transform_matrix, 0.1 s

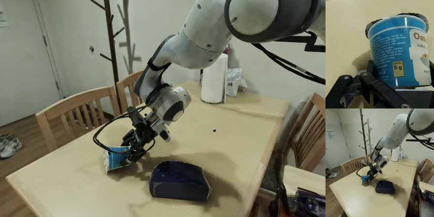R 672 -7 36, 47 61 -64, 79 -61 -1, 75. Camera 229 396 538, 47 -76 -46, -85 -52 -2
matrix: 0.392 0.791 0.470 0.672 0.500 -0.612 0.613 -0.007 0.772 -0.006 -0.635 0.036; gripper: 0.075

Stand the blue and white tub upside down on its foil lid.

matrix: 0.396 0.792 0.466 0.677 0.505 -0.611 0.610 -0.007 0.767 -0.006 -0.642 0.028; gripper: 0.035
